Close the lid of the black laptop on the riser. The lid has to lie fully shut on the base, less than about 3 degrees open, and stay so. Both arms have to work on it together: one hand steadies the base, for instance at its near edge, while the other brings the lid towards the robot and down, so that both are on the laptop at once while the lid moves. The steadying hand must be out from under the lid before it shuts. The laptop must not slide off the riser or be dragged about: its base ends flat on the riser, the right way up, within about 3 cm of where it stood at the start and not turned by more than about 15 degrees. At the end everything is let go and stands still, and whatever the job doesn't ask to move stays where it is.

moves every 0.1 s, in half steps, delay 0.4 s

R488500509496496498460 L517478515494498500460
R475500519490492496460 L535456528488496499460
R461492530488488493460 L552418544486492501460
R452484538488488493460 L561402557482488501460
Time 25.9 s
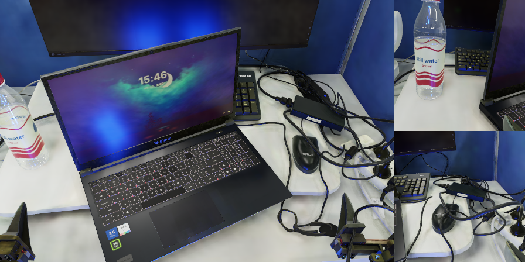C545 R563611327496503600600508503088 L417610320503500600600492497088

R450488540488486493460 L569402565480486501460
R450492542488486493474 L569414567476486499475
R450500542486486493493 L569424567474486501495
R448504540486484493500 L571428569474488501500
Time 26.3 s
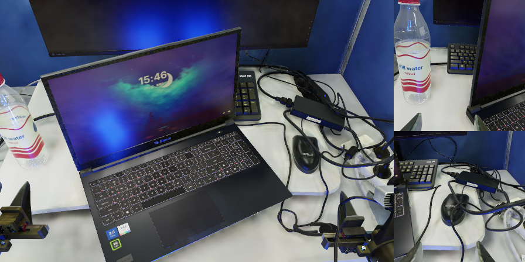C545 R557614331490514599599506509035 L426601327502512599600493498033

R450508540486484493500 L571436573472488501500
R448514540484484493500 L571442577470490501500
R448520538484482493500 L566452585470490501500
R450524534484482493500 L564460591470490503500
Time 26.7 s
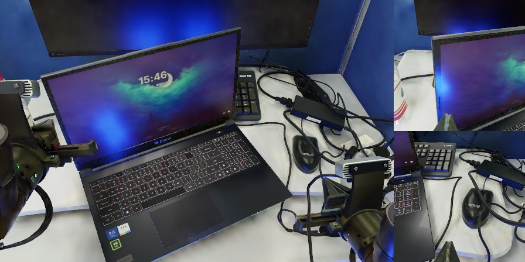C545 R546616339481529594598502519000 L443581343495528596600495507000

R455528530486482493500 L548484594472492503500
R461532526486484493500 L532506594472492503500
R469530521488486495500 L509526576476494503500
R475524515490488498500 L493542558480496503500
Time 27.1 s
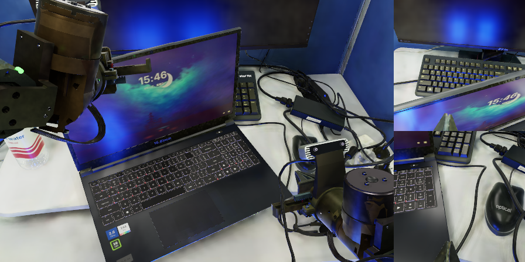C545 R538621346475541588596500528000 L457570360490543590599496513000

R483516511494490498500 L488534538486498501500
R488512507496492498500 L489524524490498500500
R494504506 L494510508
R496498504 L496500500
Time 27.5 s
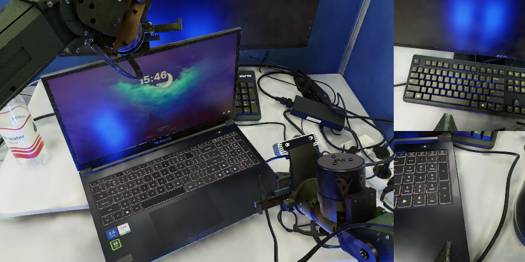C545 R531629350468552580593500537000 L462574380484557580598501519000

R498494504 L498494496
R498494502 L498496496
R498494502 L498496496
R498494502 L498496496
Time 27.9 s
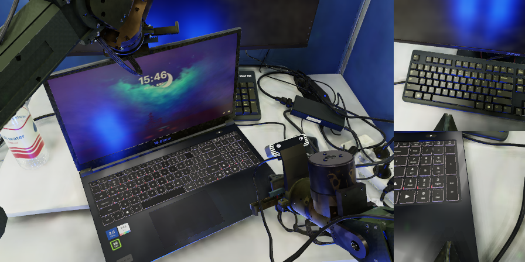C545 R529632351467554577592500540000 L461577383483561578598502520000

R498494502 L498496496
R498494502 L498496496
R498494502 L498496496
R498494502 L498496496
R498496502 L498496496
L498496496
L498496496
L498496496
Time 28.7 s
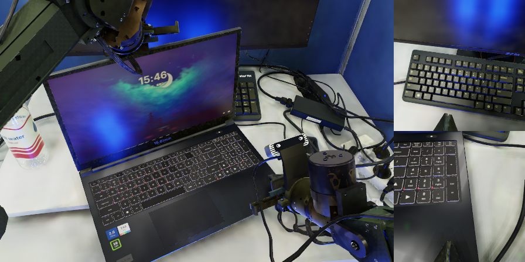C545 R529631351467554577592500540000 L461577383483561578598502519000

L498496496
L500494496
L498494496
L498496498
L500496498
L500496498
L500496498
hold
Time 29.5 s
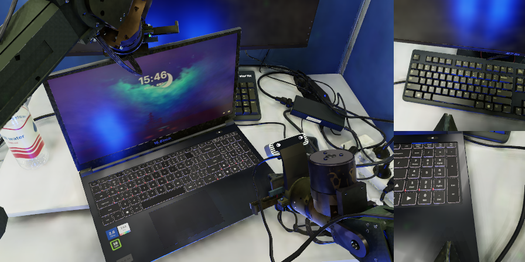C545 R529631351466554577592500540000 L461577383483561578598502520000

hold
hold
hold
hold
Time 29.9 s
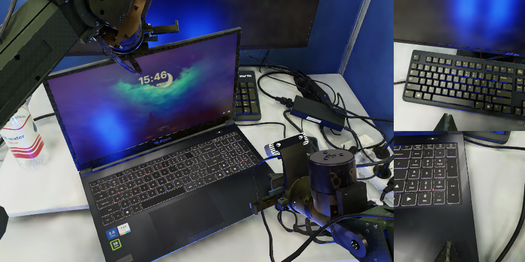C545 R529631351466553577592500540000 L461577383483561578598502520000

hold
R500506500
R500512500
R502514500
R502518498
R502518498
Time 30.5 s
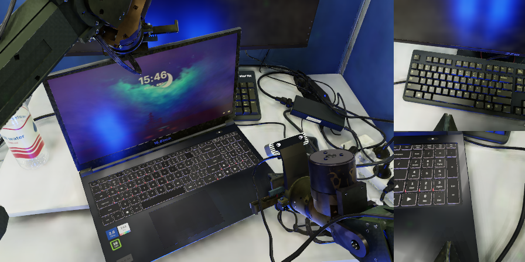C545 R529631351466553578592500540000 L461577383483561578598502520000

R500518496
R500516496
R500518496
R502522496
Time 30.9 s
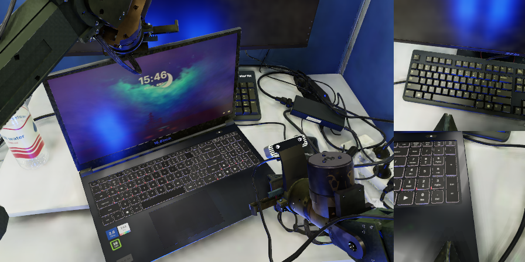C545 R529633351466553578592500540000 L461577383483561578598502520000

R502528494
R500500500500500500500
R500500500500500500500
R500504498
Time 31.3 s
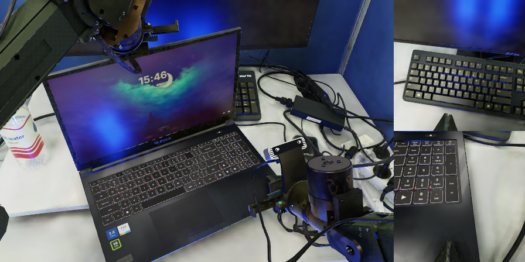C545 R529634352466551579592500540000 L461577383484561578598502520000

hold
R500504498
R500508498 L500516496492500498500
R500510498 L502534492484500497500
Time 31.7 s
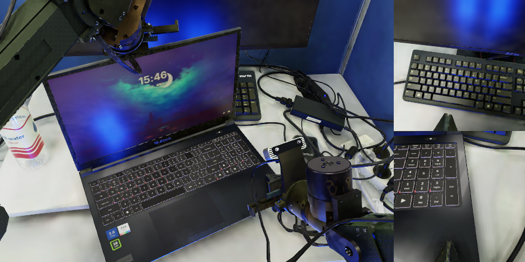C545 R528634353465550580592500540000 L461577383484561578598502520000

R500510498 L513530469482500497500
R502510496 L525520445482500499500
R502510494 L538522424480502501500
R502510494 L540522418482504501500
R502510494 L531518437486504501500
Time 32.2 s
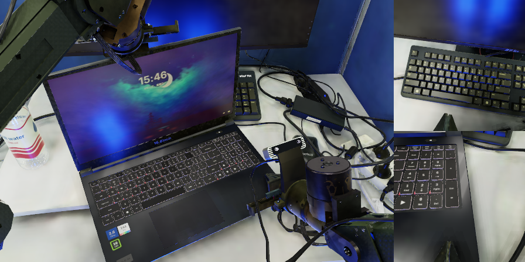C545 R528634353465549580592500540000 L461578382484564576598499521000

R502510494 L529520439484502499500
R502510494 L529522433482500499500
R502510494 L523518445486500499500
R502510494 L522520447488500499500
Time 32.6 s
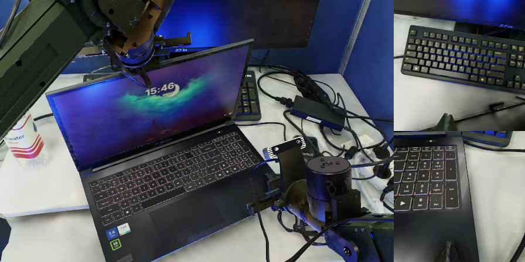C545 R528634353465548580592500540000 L468579369485569571598501520000

R502508494 L523526441488500497500
R502508496 L518520453490500500500
R502508496 L516526459492500500500
R502508496 L516536453490498500500
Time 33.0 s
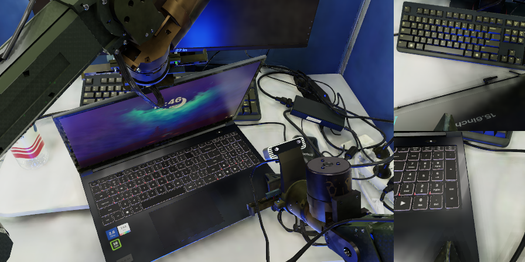C545 R528634353465548580592500540000 L473582359486574566598501520000

R502508496 L524550447482500497500
R502508496 L522558449476500495500
R525492487 L514566461472500495500
R549476480 L509566468472500495500
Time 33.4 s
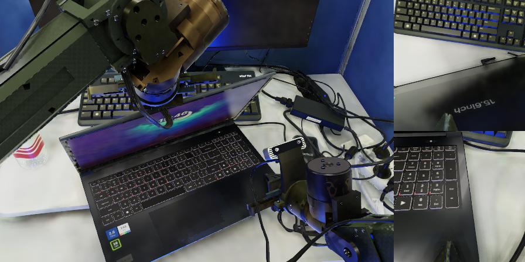C545 R528634353465548580592500540000 L477586351486577562598502519000

R543474486 L505548480480498497500
R542466494 L502540492484498497500
R554466494 L498546500482500497500
R566462495506498502500 L498556502478500497500
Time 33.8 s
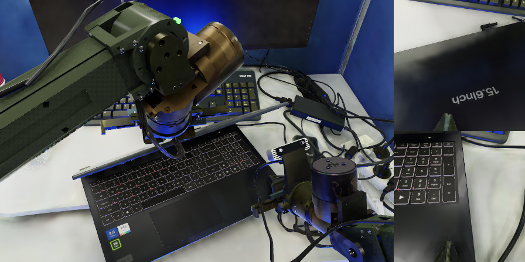C545 R532634351466551579592500540000 L481597343489586550598502519000

R542472496506496500500 L498542502484500499500
R540470502506496500540 L496550506488502499500
R554464506506496500540 L491566514490502500500
R548462510506496500540 L493558514492502500500
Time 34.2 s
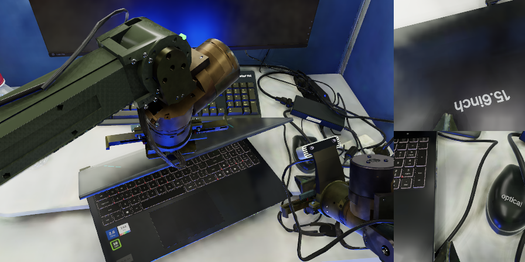C545 R545629349467552579592501538000 L481606341491592538598501520000

R528468507508494500540 L491552522
R516474507508496500540 L489556526
R514474509508498500529 L489546522
R506474510508498500513 L491536524
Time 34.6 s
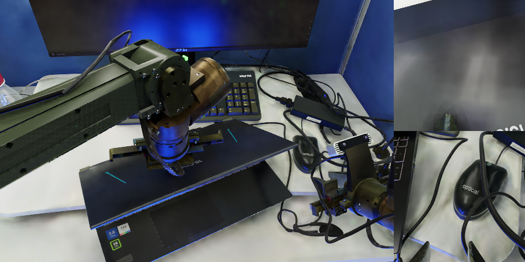C545 R554627348467552579592501538037 L480615342491594532598502520000

R500478510508498500500 L491532522
R500480510508498498500 L489534520
R501478512508498498500 L491528516
R501478512508498498500 L496518510
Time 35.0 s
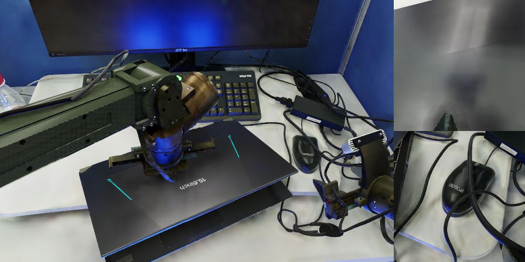C545 R557625348466553578592502539086 L478624346492595531598502521000

R499480512508500500500 L494516508
R500480510508500500500 L494516506
R502480510510500500500 L492518508
R502480510510500498500 L494518508
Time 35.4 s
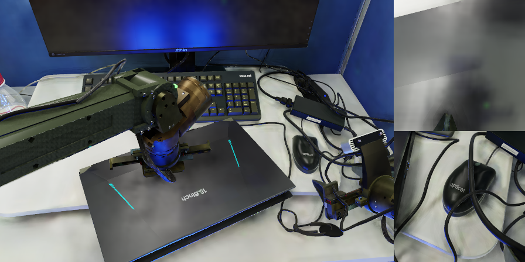C545 R557625348465553577592502540088 L476629350492595532598501520000

R499480512510500498500 L494520508
R499480512508500498500 L494518506
R501480512508500498500 L494516504
R503480512508500498500 L496516502
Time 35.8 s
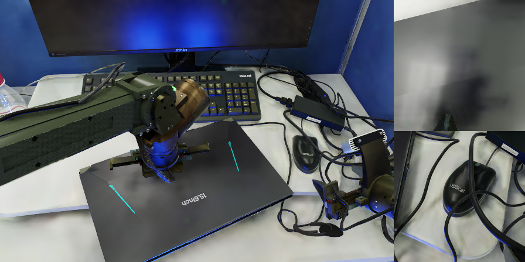C545 R557625348465553577592502540088 L476631351492594532598501520000

R501480512508500500500 L496516500
R502480510508500500500 L496516500
R502480510508500500500 L496516500
R502480510508500500500 L496518500
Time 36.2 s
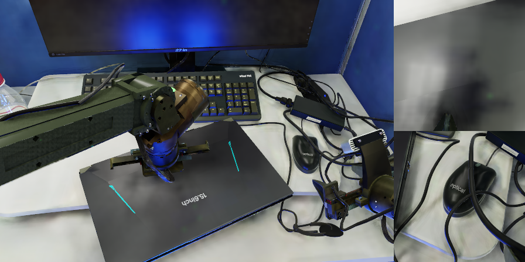C545 R557625348465553578592502540088 L476631352493594533598501520000

R501480512508500498500 L494516500
R499480512508500498500 L496516500
R502480510508500500500 L496518498
R502480510508500500500 L494516498
R501480512508500498500 L494516500
R501480512508500498500 L496518498
R502480510508500500500 L496516498
R502480510508500500500 L494516498
R499480512508500498500 L494518500
R499480512508500498500 L496516500
R501480512508500498500 L496516498
R503480512508502498500 L494516498
R502480510508500500500 L494516500
R501480512508500500500 L496518500
R501480512508500498500 L496516498
R502480510508500498500 L494516498
R502480510508500498500 L494518498
R501480512510500500500 L496518498
R501480512510500500500 L496516498
R501478512510500498500 L496486494
R500480510508500498500 L498458490498500502500
R500482510508500500500 L497420476504500502540
R502482510508500500500 L498398462508500504540
R502480510508500498500 L496392454512500507540
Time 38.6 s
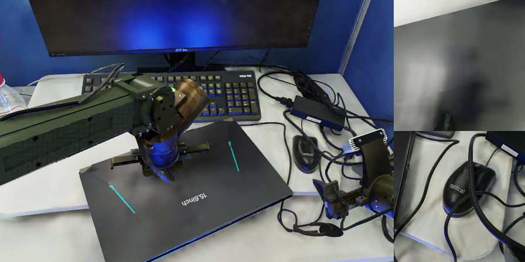C545 R557625348465552578592502540088 L476631352493594532598501519000

R500480510508500498500 L490402452512498507540
R500482510508500500500 L488434461508498506540
R501482512508500500500 L487458473504498506527
R501480512508500498500 L489482487502498506511
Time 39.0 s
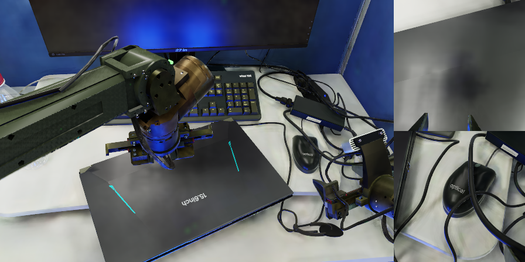C545 R557625348465552578592502540088 L477615348493593536598500519038

R500480510508500498500 L490494494
R502480510508500498500 L492498500
R501480512508500498500 L492498500
R501480512508500500500 L492498500
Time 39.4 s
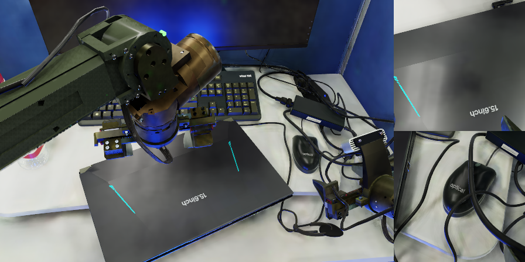C545 R557625348465553577592502540088 L477603342492591540598501519087

R501480512508500500500 L492498500
R499480512510500498500 L492498500
R501480512510500498500 L492498500
R501478512510500498500 L494500500
R502480510508500500500 L496500500
R502480510508500500500
R500480510508500498500
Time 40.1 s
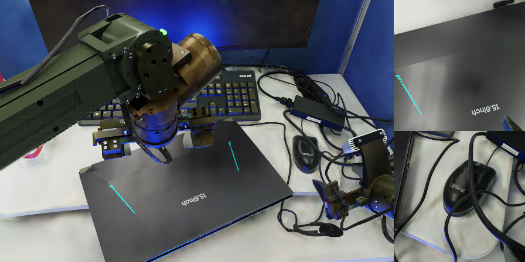C545 R557625348465553577592502540088 L477603342491591541598501519087

R500480510508500498500
R502480510508500498500
R501482512508502500500
R501482512508500500500
R503480512510500498500
R501480512510500498500
R501478512510500498500
R502480510508500498500
R502480510508500500500
R502480510508500500500
R502480510508500498500
R500480510508500498500
R502480510508500498500
R510476492508500498500
R517470477508500498500
R515472471508500500500
R507482480506498500500
R509474474
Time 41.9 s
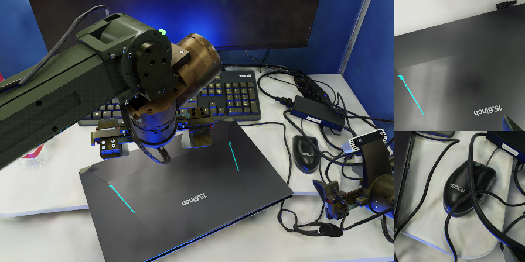C545 R558625347465553578592502540088 L476603342490591541598502519087

R516460463506498500500
R509468474506496500500
R500480494504496500500
R498484506
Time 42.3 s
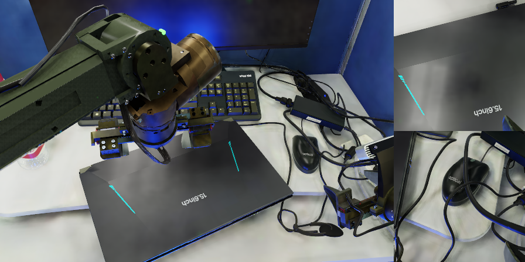C545 R561622342466552579592501539088 L476603342490591541598502519087

R500482508508498498500
R500480508508498498500
R500482508508498498500
R500482508508498498500
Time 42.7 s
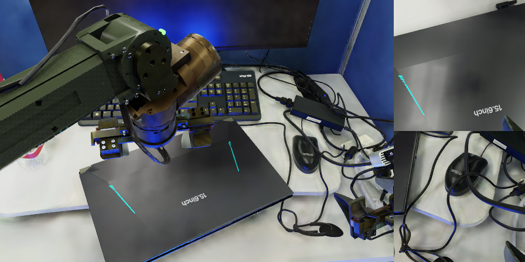C545 R563620337465552578592502539088 L476603342490591541598502519087

R500482508508498498500
R500482508508498498500
R500482508508498498500
R500484508506498500500
R500488506
R500494502
R500496502
hold
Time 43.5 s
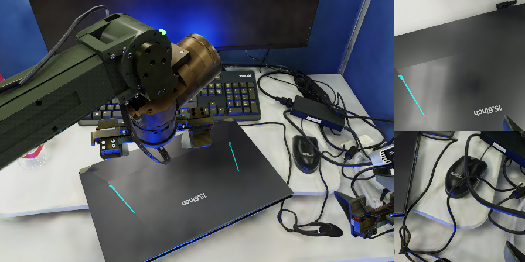C545 R562619337465551579592501540088 L476603342490591541598502519087

hold
hold
hold
hold
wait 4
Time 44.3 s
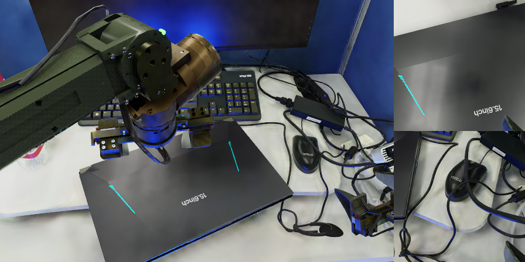C545 R562618338465550579592501540088 L476603342490591541598502519087

hold
hold
hold
hold
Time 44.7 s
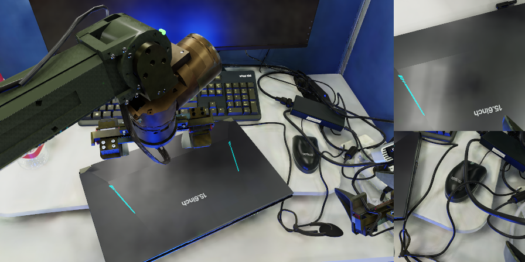C545 R562617338465550579591500540088 L476603342490591541598502519087

hold
hold
hold
hold
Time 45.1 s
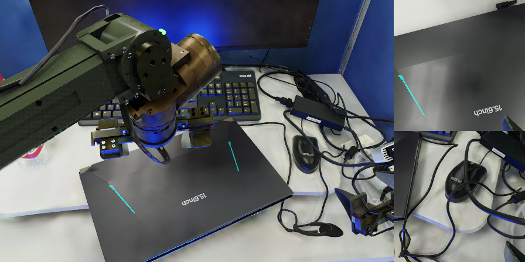C545 R562617338465550579591500540088 L476603342490591541598502519087

hold
hold
hold
hold
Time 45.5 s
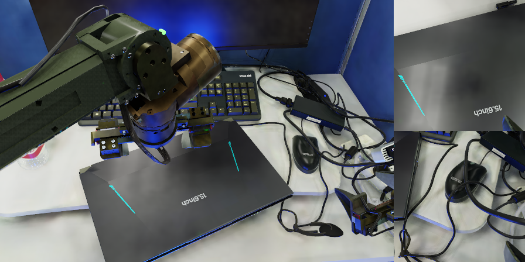C545 R562617338465550579591500540088 L476603342490591541598502519087

done
